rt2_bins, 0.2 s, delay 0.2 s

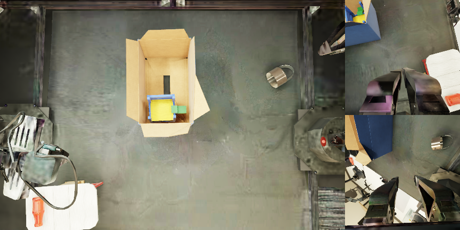R 184 -327 297, -19 55 -82, 19 -79 -58, 29. L -44 234 259, -7 -47 -88, -98 17 -1, 0. Camera -11 -10 848, 10 1 -99, 1 -100 -1

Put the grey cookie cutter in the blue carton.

0 130 120 119 131 135 114 87 128 128 128 128 128 128 255
